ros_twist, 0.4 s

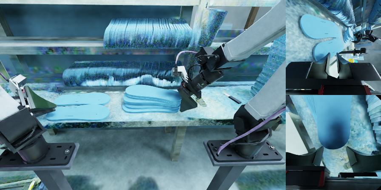R 237 -185 29, 22 60 -77, 94 -35 0, 86. L 187 351 52, 67 -68 -28, -22 -55 81, 23. Camera -261 11 407, 83 -3 -56, -3 -100 1

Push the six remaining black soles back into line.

right_twist: {linear: {x: 0.000, y: 0.001, z: -0.002}, angular: {x: 0.00, y: 0.00, z: 0.00}}
right_gripper: {position: 0.087}
left_twist: {linear: {x: 0.049, y: -0.106, z: 0.013}, angular: {x: 0.29, y: -0.21, z: -0.19}}
left_gripper: {position: 0.014}
